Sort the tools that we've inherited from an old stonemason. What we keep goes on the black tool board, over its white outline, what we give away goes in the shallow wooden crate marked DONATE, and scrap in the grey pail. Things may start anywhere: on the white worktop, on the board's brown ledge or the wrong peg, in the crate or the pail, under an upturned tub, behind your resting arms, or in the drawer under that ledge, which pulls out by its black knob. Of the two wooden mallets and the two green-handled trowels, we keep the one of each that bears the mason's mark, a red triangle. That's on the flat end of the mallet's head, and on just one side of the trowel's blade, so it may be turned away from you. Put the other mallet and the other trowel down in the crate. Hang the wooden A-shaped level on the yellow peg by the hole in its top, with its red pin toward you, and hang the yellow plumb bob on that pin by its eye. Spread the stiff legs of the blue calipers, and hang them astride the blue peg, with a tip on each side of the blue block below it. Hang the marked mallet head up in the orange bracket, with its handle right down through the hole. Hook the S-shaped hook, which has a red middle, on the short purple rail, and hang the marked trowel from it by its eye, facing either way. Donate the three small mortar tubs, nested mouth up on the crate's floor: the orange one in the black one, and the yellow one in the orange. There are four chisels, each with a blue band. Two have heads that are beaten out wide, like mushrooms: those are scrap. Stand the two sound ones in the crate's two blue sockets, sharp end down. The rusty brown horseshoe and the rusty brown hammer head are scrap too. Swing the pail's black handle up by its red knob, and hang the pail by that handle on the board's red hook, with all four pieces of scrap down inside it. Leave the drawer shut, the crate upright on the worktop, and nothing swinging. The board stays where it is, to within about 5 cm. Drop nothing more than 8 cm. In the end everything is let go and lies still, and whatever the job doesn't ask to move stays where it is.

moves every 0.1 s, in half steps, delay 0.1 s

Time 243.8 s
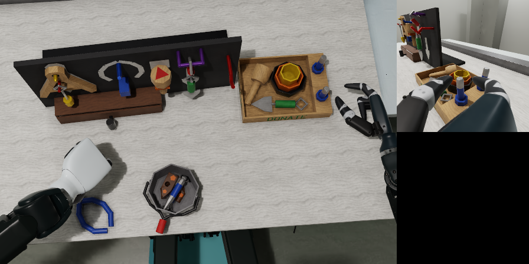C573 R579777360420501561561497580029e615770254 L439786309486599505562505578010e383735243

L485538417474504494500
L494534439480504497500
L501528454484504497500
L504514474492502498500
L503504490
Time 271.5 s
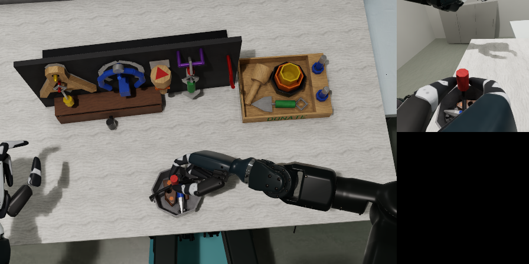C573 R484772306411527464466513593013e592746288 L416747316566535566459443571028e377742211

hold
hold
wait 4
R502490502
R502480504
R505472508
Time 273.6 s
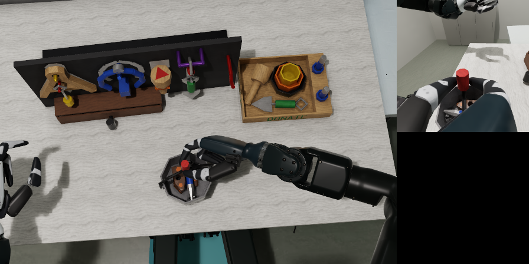C573 R493763315410526465466512594013e597736288 L416747316566535566459443571029e377742211

R592458596508520501491
R584462601506520500491
R574466603504522502491
R554472598504520502491
R539478587504516500491
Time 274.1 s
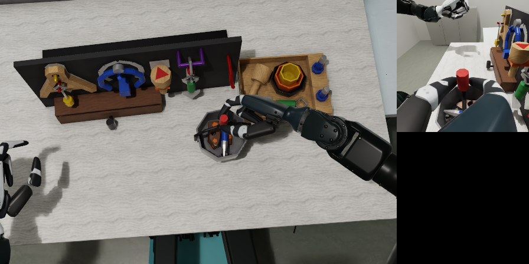C573 R511756336406527479480508598013e603731285 L416747316566535566459443571029e377742211

R522484567502512500491
R507486551502508502491
R497490524
R494494508
R494496500
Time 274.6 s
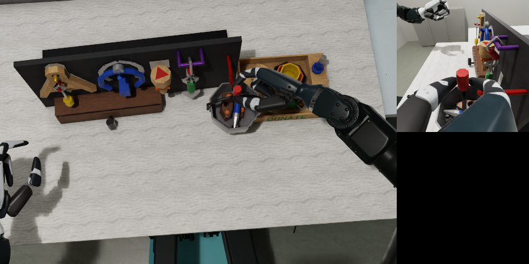C573 R516753349405528487488506599013e601730287 L416747316566535566459443571029e377742211

R496496500
R498496500
R498496500
R498496500
hold
hold
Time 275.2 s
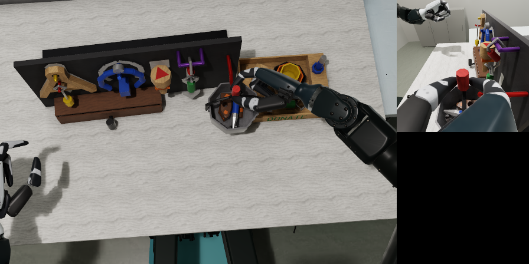C573 R515753349405527487488506599013e600730287 L416747316566535566459443571029e377742211

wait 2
R498502506
R497502514
R497502518
R495500520
R495500524
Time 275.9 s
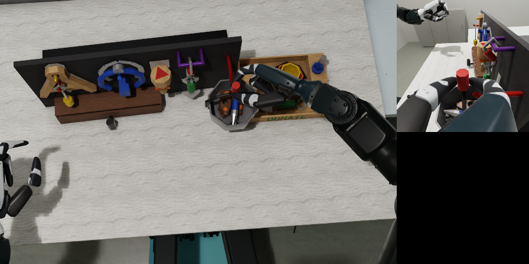C573 R515753352405527487488506599013e598730288 L416747316566535566459443571029e377742211

R492500526
R492506526
R493510524
R493516520
R493518516
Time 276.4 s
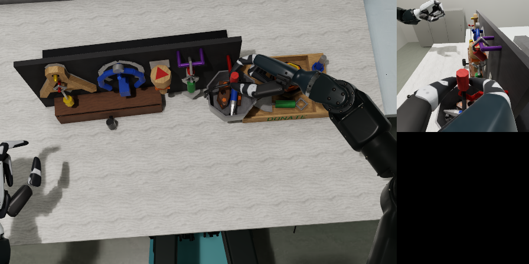C573 R515754358404526487488506599013e592732291 L416747316566535566459443571029e377742211

R493522512
R495526510
R498520504
R500514500
R500508498e498512498
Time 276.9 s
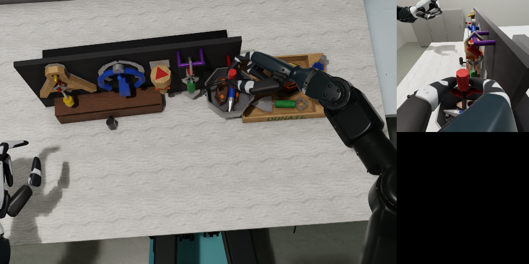C573 R514757360404526487488506599013e588734292 L416747316566535566459443571029e377742211

R500506498
R502508500
R500510498
R500506498
hold
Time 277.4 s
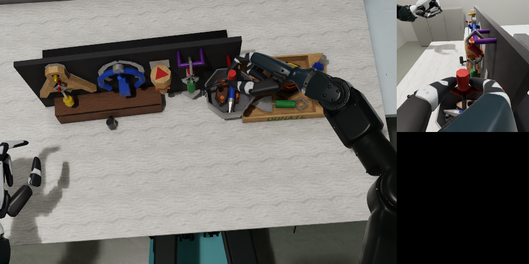C573 R514758360405527487488506599013e588735292 L416747316566535566459443571029e377742211

hold
hold
hold
R502500502500500500514
R504500504500500500514
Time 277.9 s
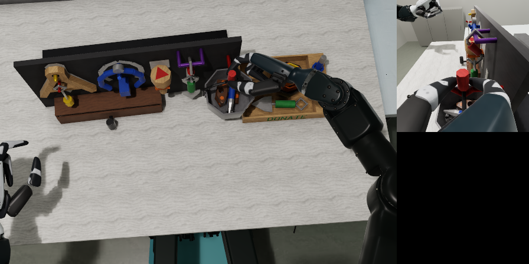C573 R514758360405527487488506599013e588735292 L416747316566535566459443571029e377742211

R506498504500500500523
R506502504500500498518
R504504502500500498511
R502506500500500498505
R504494498
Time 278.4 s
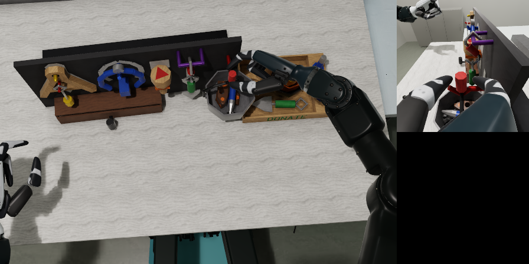C573 R515757361404526487488505599029e588734292 L416747316566535566459443571029e377742211

R508482499
R516462501
R524448503e514478497
R541442487510506505500e558488476
R552446465519510511500
